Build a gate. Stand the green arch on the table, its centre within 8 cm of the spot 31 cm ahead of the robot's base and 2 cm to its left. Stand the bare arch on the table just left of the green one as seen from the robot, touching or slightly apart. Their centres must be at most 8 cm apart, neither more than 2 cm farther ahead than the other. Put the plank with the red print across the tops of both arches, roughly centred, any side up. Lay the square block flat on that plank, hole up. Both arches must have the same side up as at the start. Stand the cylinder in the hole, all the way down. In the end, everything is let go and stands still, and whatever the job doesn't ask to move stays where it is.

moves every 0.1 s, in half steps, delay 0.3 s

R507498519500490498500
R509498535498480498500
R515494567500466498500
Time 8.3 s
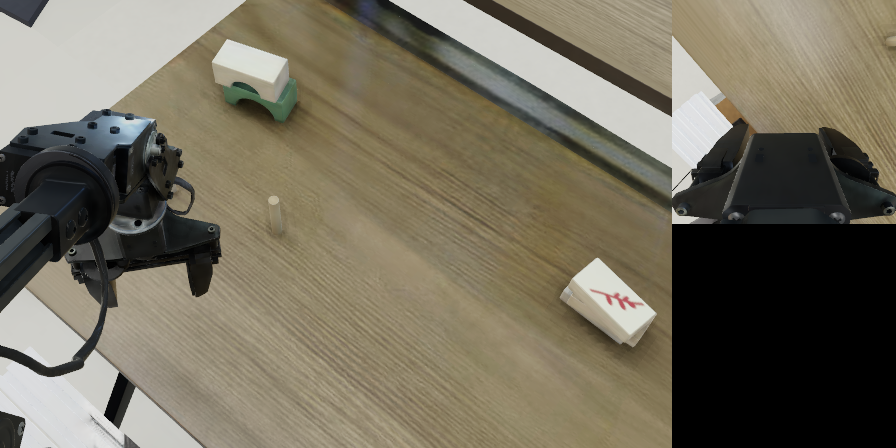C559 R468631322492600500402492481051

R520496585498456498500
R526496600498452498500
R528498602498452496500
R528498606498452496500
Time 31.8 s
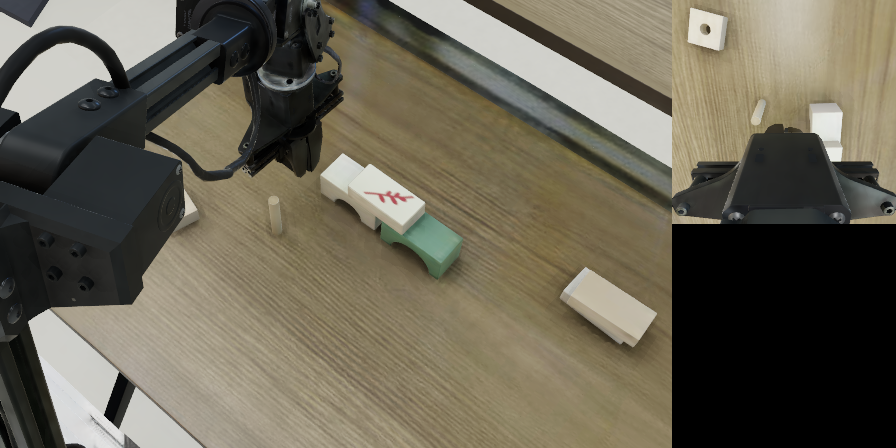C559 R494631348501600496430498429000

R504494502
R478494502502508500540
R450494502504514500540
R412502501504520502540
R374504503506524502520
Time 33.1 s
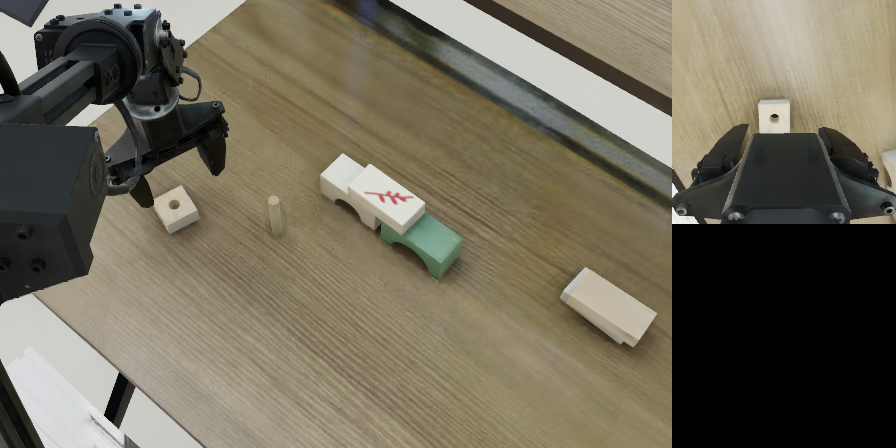C559 R468639349500600501413500450051

R494502498
R496502498
R496502498
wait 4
R500514500
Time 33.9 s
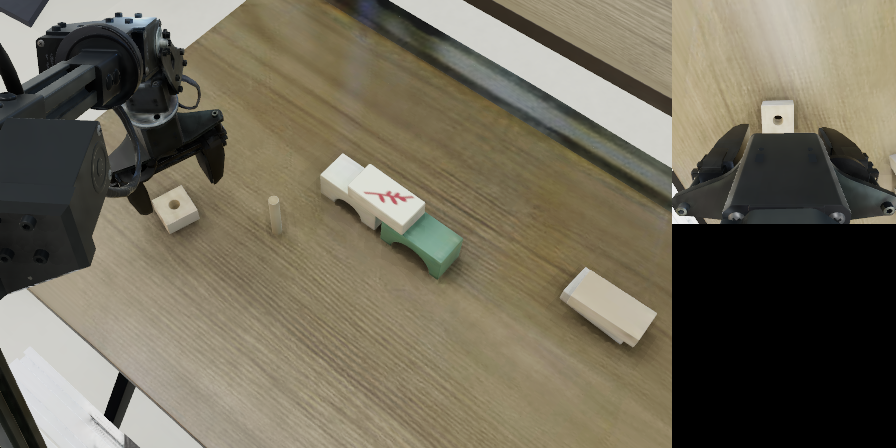C559 R467639349499600501413500450051

R500528498
R500538496
R498538498
R498528498
R500518496
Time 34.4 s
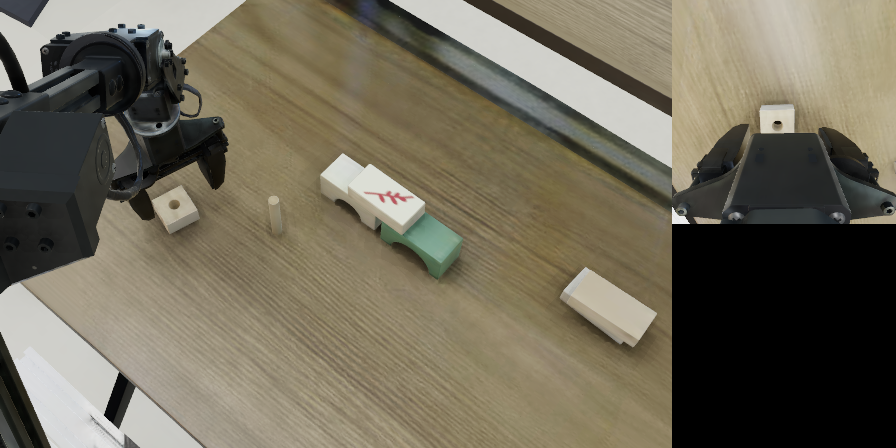C559 R467643349499600502413500450051

R500508500498500500460
R500502500500500500460
R500500500500500500464
R500500500500500500473
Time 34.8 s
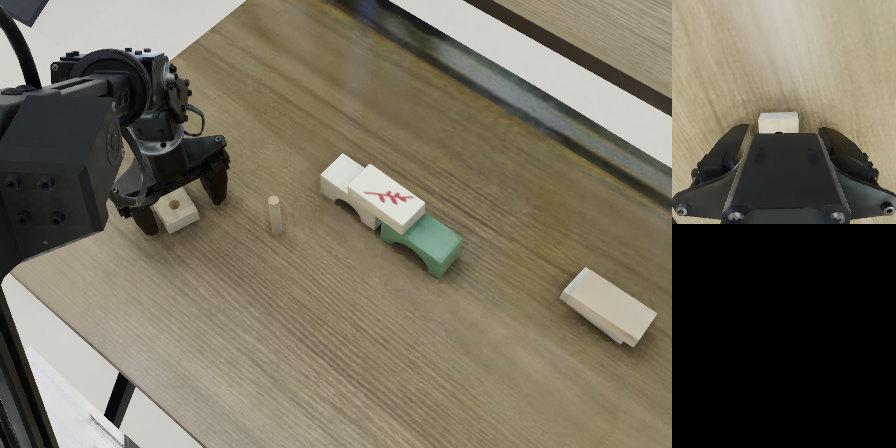C559 R467648349499600501413500450037

R500500502500500500473
R500500500500502500473
R508470503500500500490
R519442507502496498490
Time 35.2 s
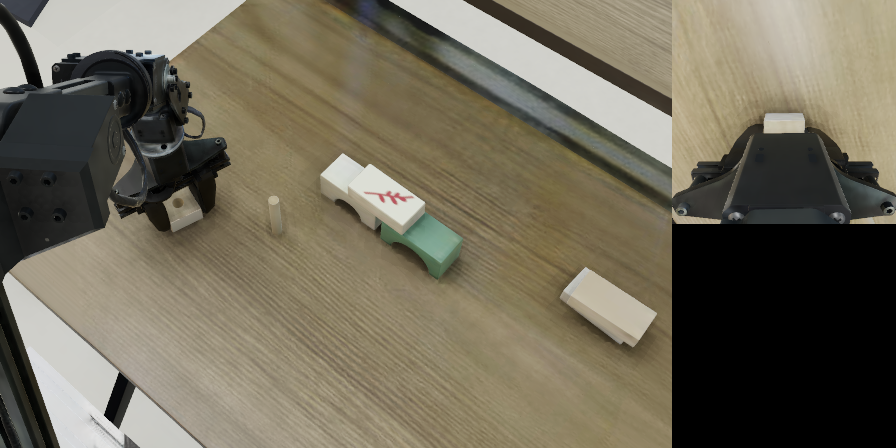C559 R467648349499600501413500450029

R552426504502492498490
R585418506506486496490
R620430501504488496490
R632440496502486496490
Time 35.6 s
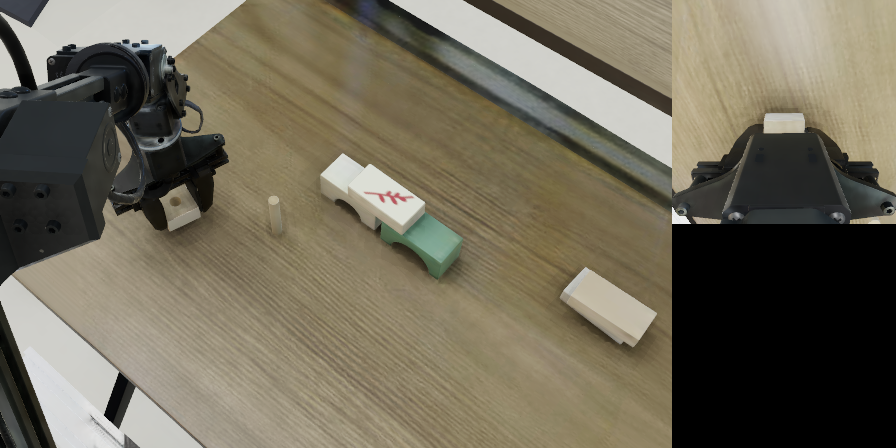C559 R467643348499600498415498448029

R638456494500486496490
R640466491498486496490
R624490493498488494490
R606514492498490494490
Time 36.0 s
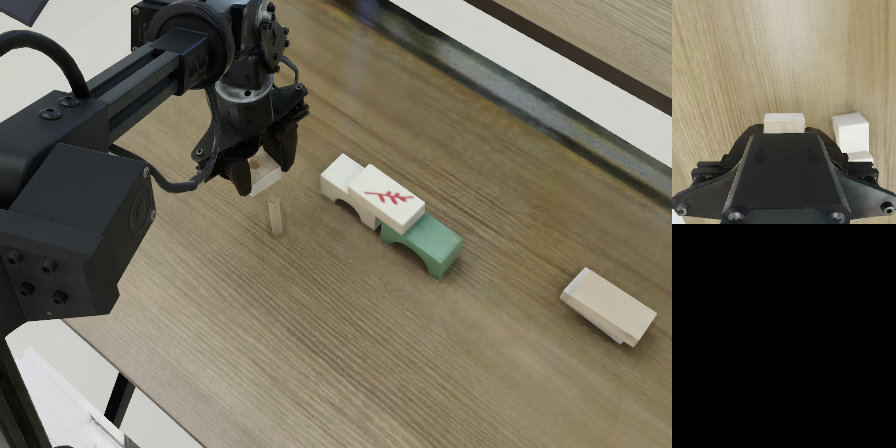C559 R491629347500600499424499435029

R562534491
R527542492498500500490
R512526493
R508510493
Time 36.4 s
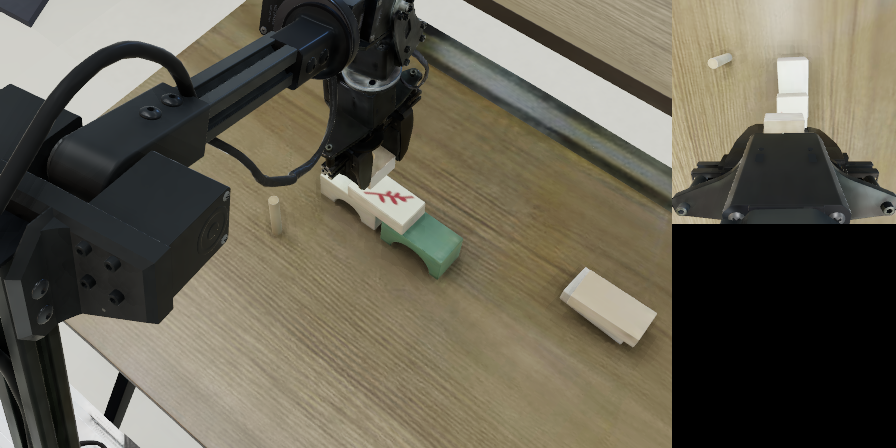C559 R509630346502600497429500429029

R508502493
R510498495
R508500495
R510500493
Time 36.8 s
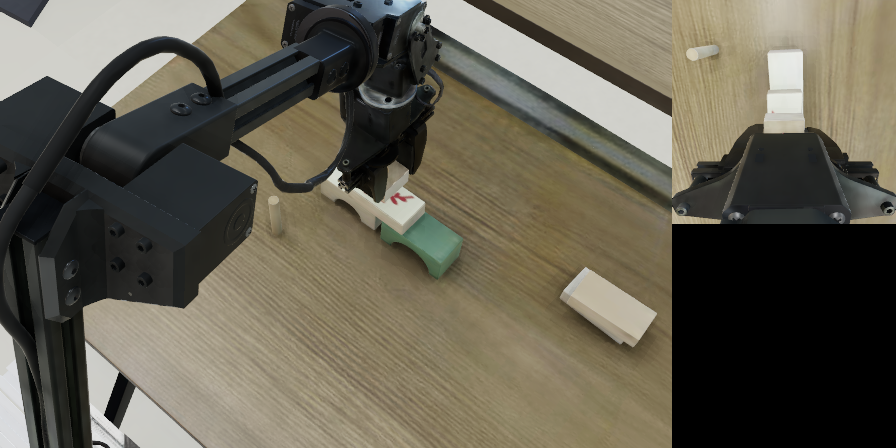C559 R509633346502600497430499429029

R508500495
R504500496
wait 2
R502506498502500500490
R504510498504502502490
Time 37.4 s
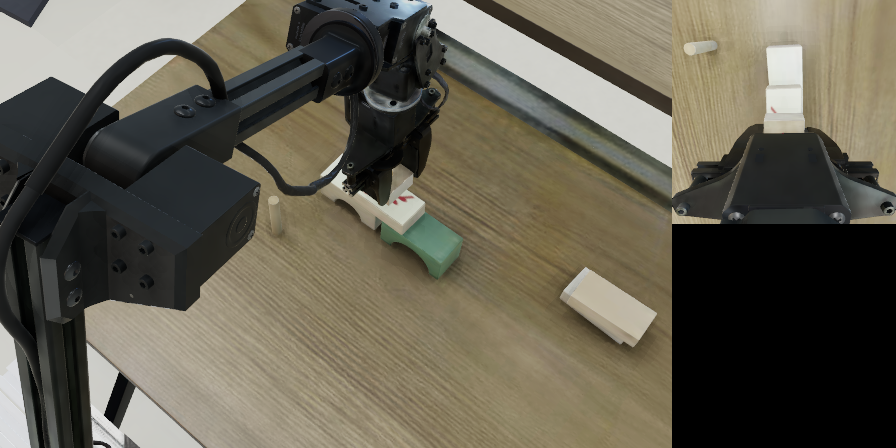C559 R510633346502600497430499429029

R502510498
R500510498
R498508500500500502514
R498504500498500502512
R496502500500502502510
